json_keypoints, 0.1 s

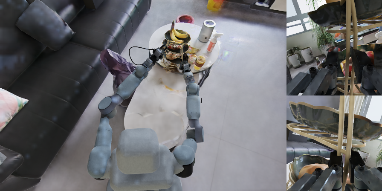R 820 -362 219, 95 20 25, 12 -94 31, 8. L 832 -231 327, 71 -69 14, -64 -72 -28, 18. Camera -83 -26 1213, 48 -1 -87, -5 -100 -2
{"right": {"points": [706.1, -386.6, 188.6, 818.1, -349.3, 214.5, 821.3, -375.7, 223.2]}, "left": {"points": [746.3, -148.8, 310.0, 819.6, -245.0, 322.0, 843.9, -217.5, 332.8]}}

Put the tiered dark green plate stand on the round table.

{"right": {"points": [710.4, -389.0, 189.5, 823.6, -355.8, 213.4, 826.1, -374.7, 219.3]}, "left": {"points": [729.7, -132.4, 306.8, 795.9, -236.8, 314.0, 835.0, -192.9, 330.9]}}
